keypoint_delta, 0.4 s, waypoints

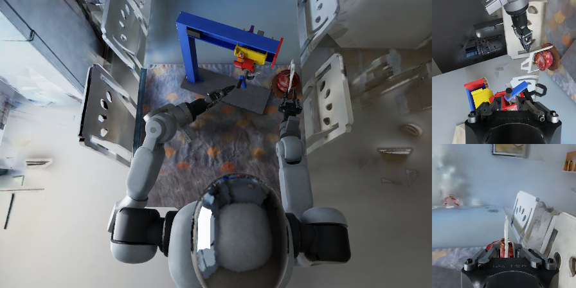R 304 1074 589, 15 24 96, 99 -4 -15, 22. L 47 908 503, 79 20 58, -33 94 12, 26. Camera 1217, -1 95 31, 100 1 0

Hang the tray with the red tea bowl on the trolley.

R505510503503500499494503500 L500500500499504501502496500
